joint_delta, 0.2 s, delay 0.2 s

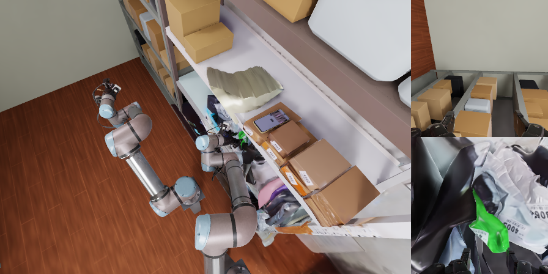R joints 152 -52 81 -151 -140 45, 431 373 324, 84 -7 -54, 1 99 -11, 50. L joints 185 -39 75 -202 -112 95, -105 1182 349, 31 92 -23, 6 23 97, 78. Camera -21 34 1403, 23 37 -90, 85 -52 0

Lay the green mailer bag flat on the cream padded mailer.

R486517490479507481499 L500500500500500500501
